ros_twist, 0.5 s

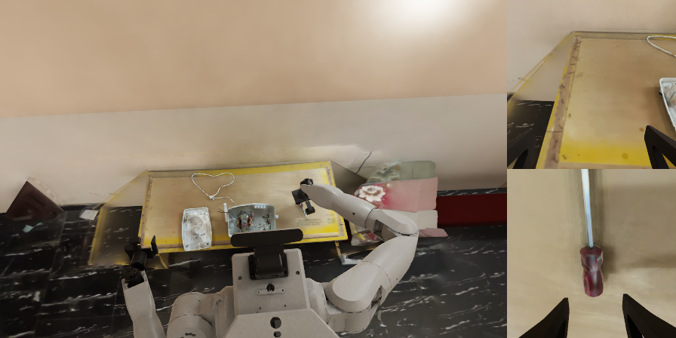R 577 -245 54, 17 4 -98, -24 97 0, 43. L 402 528 154, 92 1 -40, 1 -100 -1, 89. Camera -85 38 1514, 51 -3 -86, -9 -100 -2

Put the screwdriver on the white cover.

right_twist: {linear: {x: 0.007, y: 0.002, z: -0.062}, angular: {x: 0.01, y: 0.00, z: 0.05}}
right_gripper: {position: 0.041}
left_twist: {linear: {x: 0.000, y: 0.000, z: 0.000}, angular: {x: 0.00, y: 0.00, z: 0.00}}
left_gripper: {position: 0.089}
